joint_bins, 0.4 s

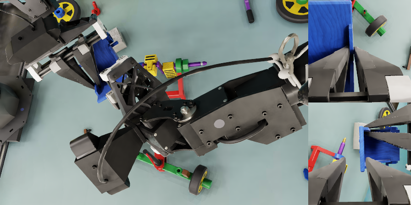R joints 26 -1 13 -52 56 3, -70 -11 268, 40 69 -60, 53 36 77, 23. L joints 14 -5 17 -37 66 85, -17 72 230, -45 -36 -82, -52 85 -10, 4. Camera -244 -205 707, 34 29 -89, 10 -96 -27

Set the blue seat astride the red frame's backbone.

128 128 129 127 127 129 83 127 126 129 130 134 135 0
